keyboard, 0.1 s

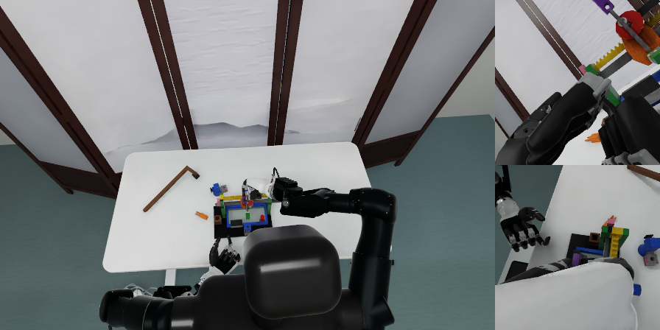R -21 966 521, -60 76 -24, -27 9 96, 8, tips -18 145 183, -14 174 188, -25 143 149, -46 148 144, -68 151 138. L -100 1073 411, -14 -38 91, 70 61 37, 36, tips 44 114 189, 44 188 193, 49 130 149, 69 134 140, 89 138 129. Camera 1182, -1 82 57, 100 1 0

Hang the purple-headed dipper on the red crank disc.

R> f2 x8 L> z6
